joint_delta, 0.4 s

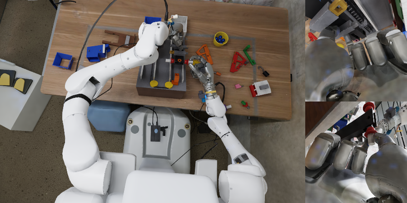R joints -64 -34 -30 -87 44 45 13, 471 -104 227, 13 91 40, -97 4 23, 12, tips -56 -150 233, -55 -171 234, -29 -143 139, -8 -144 134, 11 -149 126. L joints -1 29 61 -108 25 54 -56, 552 -54 212, -32 -23 -92, 94 7 -35, 13, tips -60 156 217, -60 177 219, -33 153 124, -12 156 120, 8 161 112. Camera 107 43 1037, 20 2 -98, 8 -100 0

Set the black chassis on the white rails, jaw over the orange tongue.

R529524494549514511529488t500500500i500500500 L500500500500499500499487t500500500i500500500r500500500
